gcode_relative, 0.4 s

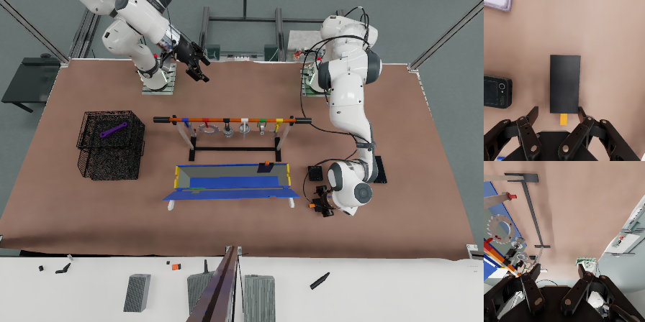R 255 -119 380, 1 59 -81, -100 -1 -1, 85. L 753 423 24, -1 -8 -100, 99 15 -2, 87. Camera 868 27 1050, -31 0 -95, -1 100 0

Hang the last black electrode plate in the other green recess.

T2 G91 G1 X-0.1 Y-0.1 Z0.5 A0.0 B0.0 C0.0 S87.9
